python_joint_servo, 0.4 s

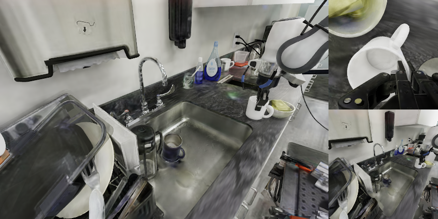R joints -3 -12 -27 -157 -15 149 -31, 349 -200 69, 1 -5 -100, -21 98 -5, 8. Camera 313 523 453, 52 -67 -53, -80 -60 -4
arm.servo_j([-0.057, -0.202, -0.477, -2.743, -0.260, 2.594, -0.540])
arm.gripper.move(0.008)

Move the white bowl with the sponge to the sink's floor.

arm.servo_j([-0.052, -0.199, -0.480, -2.732, -0.247, 2.582, -0.552])
arm.gripper.move(0.034)
